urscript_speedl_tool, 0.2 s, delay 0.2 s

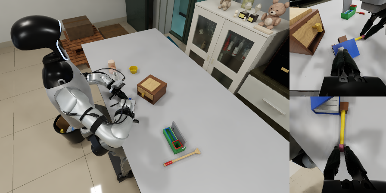R -78 707 457, 4 94 33, 99 0 -12, 11. L -104 680 591, 76 43 -49, -54 0 -84, 0. Camera 719, 0 74 67, 100 0 0

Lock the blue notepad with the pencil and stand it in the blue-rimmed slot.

speedl(in_tool([-0.008, 0.001, 0.003, -0.01, -0.01, 0.00]), a=5) # right
rq_move(255) # right
speedl(in_tool([-0.019, -0.004, 0.022, 0.00, 0.00, 0.00]), a=5) # left
rq_move(255) # left
